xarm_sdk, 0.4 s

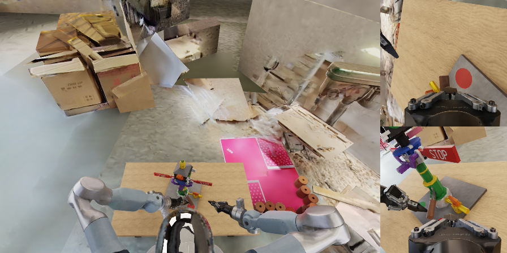R 394 -151 488, 52 67 -53, 52 -74 -42, 0. L 407 -19 435, 27 -66 -71, -26 66 -71, 0. Camera -59 1 1676, 68 -3 -74, -1 -100 2
right.set_servo_cartesian([394.3, -151.3, 487.6, -141.5, -47.1, 4.4])
right.set_gripper_position(0)
left.set_servo_cartesian([407.3, -19.5, 434.9, -134.9, 0.4, -158.2])
left.set_gripper_position(0)

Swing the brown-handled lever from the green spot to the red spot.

right.set_servo_cartesian([394.3, -151.2, 487.5, -141.4, -47.0, 4.3])
left.set_servo_cartesian([411.3, -28.2, 434.3, -135.0, 0.3, -158.1])
